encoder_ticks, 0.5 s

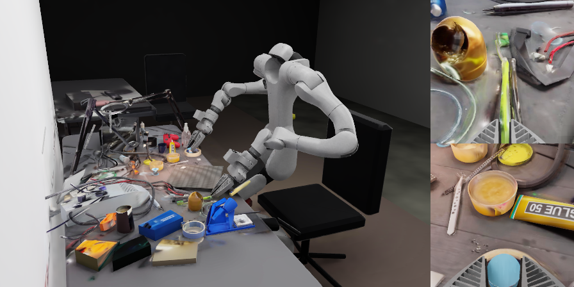R joints -145 -35 42 -142 41 -51 15, 337 -372 43, 62 17 -76, 26 -97 0, 33. L joints 115 51 18 -146 -68 29 57, 389 164 20, 71 -6 -70, -2 -100 7, 8. Camera 915 1625 826, -32 -88 -34, -94 34 0
402,1654,2527,437,2519,1467,2213,33,3356,2626,2251,390,1277,2377,2702,8

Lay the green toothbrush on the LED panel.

402,1652,2527,439,2519,1467,2213,48,3358,2622,2249,390,1277,2379,2701,0
